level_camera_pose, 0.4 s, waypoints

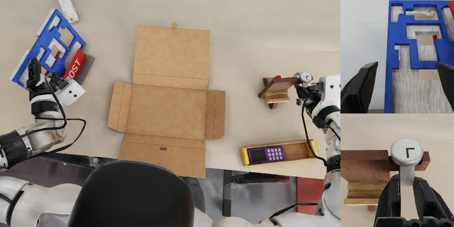R 352 594 250, -9 58 81, 99 0 12, 14. L -317 550 285, -25 14 96, 20 98 -9, 65. Camera 684, 0 96 29, 100 0 0
R588648312491558581599500512014 L421638321475514596520598491065

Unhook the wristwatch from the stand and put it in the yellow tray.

R597647313490559580599500512006 L421638321474513596520598492065
